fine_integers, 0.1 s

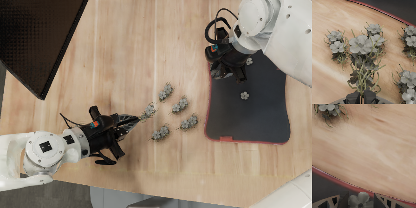R 395 -239 63, -14 40 -90, 95 31 0, 19. L 267 -17 74, 40 -66 -64, -85 -52 0, 3. Camera 120 -205 842, 24 16 -96, -1 -99 -17
39514,-23868,6333,-16171,-22375,-3599,1921,26704,-1657,7402,21959,-12289,10281,323

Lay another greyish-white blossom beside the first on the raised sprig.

37869,-21220,7434,-16093,-22465,-3664,0,26698,-1635,7396,21968,-12296,10274,0
